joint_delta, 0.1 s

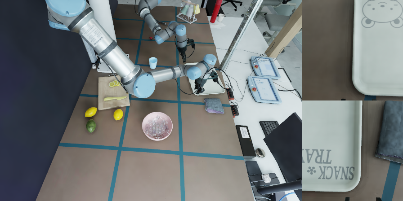R joints 58 -44 56 -75 126 30, 725 -336 77, 0 -1 -100, 18 -98 0, 44. L joints -38 -153 -57 -104 -101 -76, 644 21 73, 26 5 -96, 18 -98 -1, 43. Camera 412 -1101 1013, -3 57 -82, 100 7 1

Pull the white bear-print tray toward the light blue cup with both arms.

R499515468517500501500 L495491527481496504501
